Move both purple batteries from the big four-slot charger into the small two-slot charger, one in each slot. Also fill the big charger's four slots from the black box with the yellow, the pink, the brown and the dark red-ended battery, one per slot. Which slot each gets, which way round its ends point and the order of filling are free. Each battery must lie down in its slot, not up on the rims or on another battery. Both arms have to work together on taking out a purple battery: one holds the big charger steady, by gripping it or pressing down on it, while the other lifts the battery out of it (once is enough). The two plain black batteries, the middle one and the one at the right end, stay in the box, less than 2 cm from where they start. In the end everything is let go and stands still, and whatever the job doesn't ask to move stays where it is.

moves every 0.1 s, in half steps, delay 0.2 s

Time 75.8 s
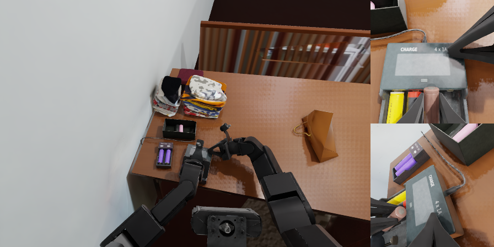C551 R521708384413546516542553574000e583672306 L511708372520572567596500472017e443686293

R513544477490502495500 L512520491480500507490
R513546477490502495500 L512518499476500505490
R513546477490502495500 L512518505472500506490
R513546477490502495500 L513516509472498506490
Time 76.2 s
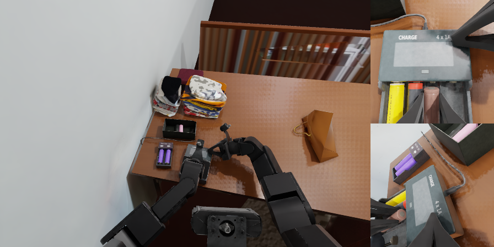C551 R521708384413546516542553574000e583672306 L510710370516581557596501472017e444685296

R513546477490502495500 L510512505484498503490
R513544477490502495500 L510506501494500500490
R513544477490500495500 L508504498
R513544477490500495500 L508504498
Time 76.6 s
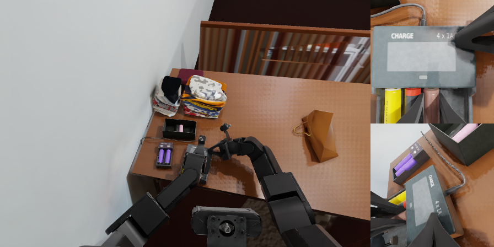C551 R521708384413546516542553574000e583672306 L511712371512588546596501472017e446682302

R513546477488502495500 L508504498
R513544477490502495500 L506504498
R513544477490500495500 L508504498
R513544477490500495500 L506502498
R513546477490502495500 L504502500
R513544477490502495500 L504502500
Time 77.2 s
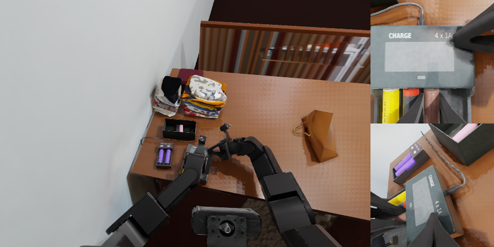C551 R521708384413546516542553574000e583672306 L511712371512588545596501472017e447682302

R513546477490500495500 L504502498
R513544477490500495500
R513546477488502495500
R513544477488502495500
R511544477490500495500
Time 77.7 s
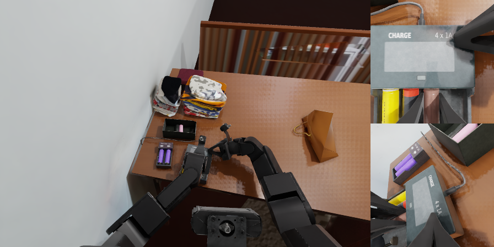C551 R521708384413546516542553574000e583672306 L511712371512588545596500473017e447682302

R511544477490500495500
R511546477490500495500
R511544477490500495500 L500500500500500500514
R511544477490500495500 L498500500
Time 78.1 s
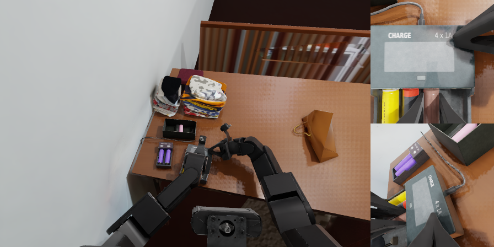C551 R521708384413546516542553574000e583672306 L511712371513588545596500473017e447682302

R511544477490500495500 L498494504
R511546477490500495500 L495488510500500500493
R511544477490500495500 L491464513512498497491
R511546477488500493500 L489436517526498494495
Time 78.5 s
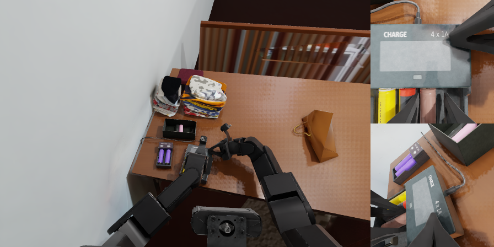C551 R521708384413546516542553574000e583672306 L512713371513589544596500472027e448682302

R511544477488500493500 L480438535520498495500
R511544477490502495500 L469458554504494498500
R509544477490502495500 L452472571498490504500e481464549
R511544477490502495500 L449472581500488504500e483460553
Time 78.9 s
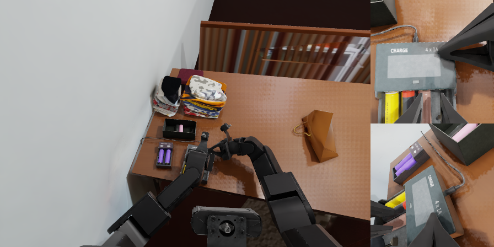C551 R521708384413546516542553574000e583672306 L514705373517585550596498471020e448681303

R511546477490502495500 L449478579500490504500
R511544477490500495500 L450486571496490504500
R511546477490500495500 L448486575498488504517
R511544477490502495500 L451486579498488504517
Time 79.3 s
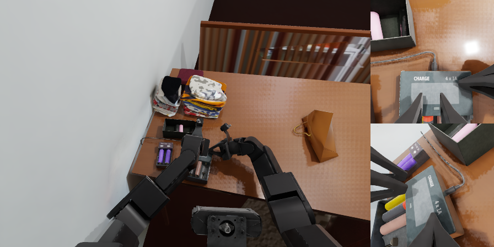C551 R521708384413546516542553574000e583672306 L510701385515586549597498474020e447676311

R511546477490502495500 L452490573496488504510
R511544477490500495500 L452494575496488502500
R511546477490500495500 L456498577496490500500
R511544477490500495500 L460498572496490502500
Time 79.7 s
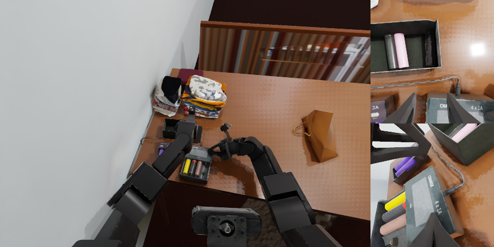C551 R521708384413546516542553574000e583672306 L502699400510588547598500480036e447668320

R511546477488500493500 L458502571496488502500
R511544477488500493500 L462508568494488502500
R511544477490502495500 L463510558494490502500
R511544477490502495500 L472520538496492502500
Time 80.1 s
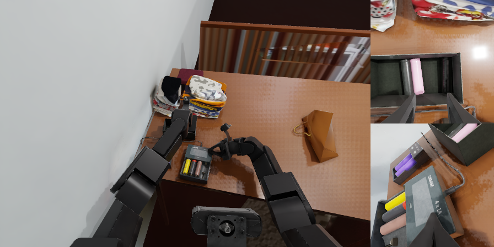C551 R521708384413546516542553574000e583672306 L497700414507589546599500485036e450660327

R511544477490502495500 L477530519498494500500
R511544477490502495500 L484532509
R511544477490502495500 L484526509
R511544477490500495500 L486512507
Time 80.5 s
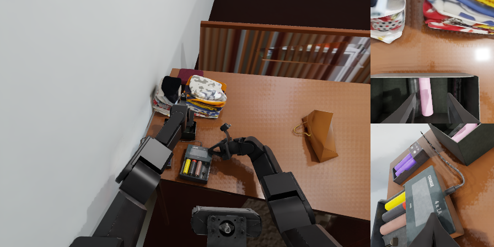C551 R521708384413546516542553574000e583672306 L495703420506589545599500487036e454654331

R511544477490500495500 L488504509
R511544477490502495500 L491500513
R511544477490502495500 L493504510
R511544477490500495500 L491506511
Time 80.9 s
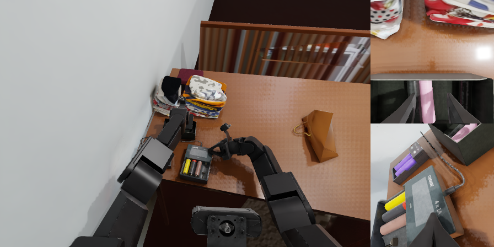C551 R521708385413546516542553574000e583672306 L494708420505590544599500488036e456654332

R511546477490500495500 L491506511
R511546477490502495500 L488500509
R511544477490500495500 L490494509
R511544477490500495500 L490490509
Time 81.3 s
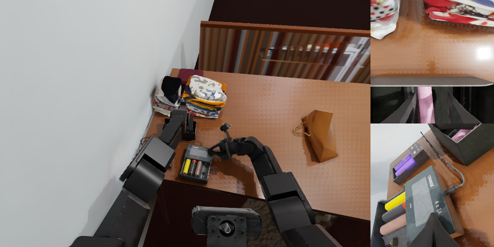C551 R521708385413546516542553574000e583672306 L494711421505590544599500488036e457653332

R511544477490502495500 L492490508
R511546477490500495500 L492488508
R511544477490500495500 L492488508
R511546477490502495500 L492490508
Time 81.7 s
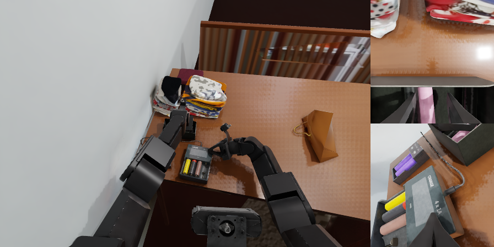C551 R521708385413546516542553574000e583672306 L494712421505590543599500488036e457653332

R511546477490502495500 L492494506
R511546477490500495500 L494496502
R511544477488500495500 L496500500
R511546477488502495500
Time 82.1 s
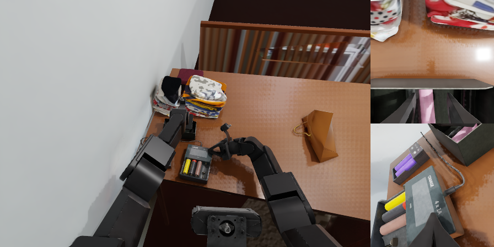C551 R521708385413546516542553574000e583672306 L494710422506590544599500488036e457653333

R511544477490502495500
R511544477490502495500 L500506500498494500500
R511544477490502495500 L500508502498490500500
R511544477490502495500 L500512504498494502500
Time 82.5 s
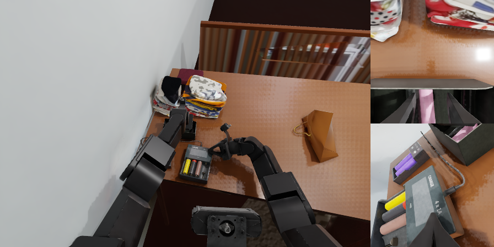C551 R521708384413546516542553574000e583672306 L494710422505590544599500489036e458652333

R511544477490502495500 L510512501
R511544477490502495500 L508514498
R511544477490500495500 L504514498
R511544477490500495500 L502518498
